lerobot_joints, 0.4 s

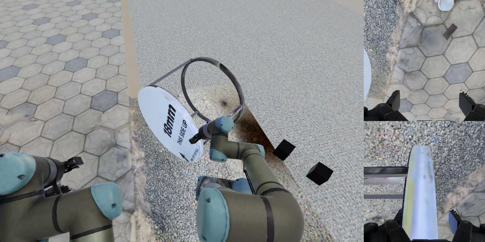R joints 48 -117 151 -145 -66 -48, 392 -272 440, 50 11 -86, -19 98 1, 68. L joints 73 -127 113 -103 -81 -14, 372 318 727, 48 2 -88, 0 100 2, 88. Camera -69 118 1321, 53 -34 -77, -54 -84 0
{"right_j1.pos": 48.4, "right_j2.pos": -116.8, "right_j3.pos": 151.3, "right_j4.pos": -145.0, "right_j5.pos": -65.7, "right_j6.pos": -47.6, "right_grip.pos": 77, "left_j1.pos": 72.7, "left_j2.pos": -126.9, "left_j3.pos": 112.7, "left_j4.pos": -103.4, "left_j5.pos": -81.2, "left_j6.pos": -14.3, "left_grip.pos": 100}

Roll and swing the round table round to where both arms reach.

{"right_j1.pos": 48.7, "right_j2.pos": -117.2, "right_j3.pos": 151.5, "right_j4.pos": -144.7, "right_j5.pos": -65.8, "right_j6.pos": -47.2, "right_grip.pos": 77, "left_j1.pos": 72.7, "left_j2.pos": -126.9, "left_j3.pos": 112.7, "left_j4.pos": -103.4, "left_j5.pos": -81.2, "left_j6.pos": -14.3, "left_grip.pos": 100}
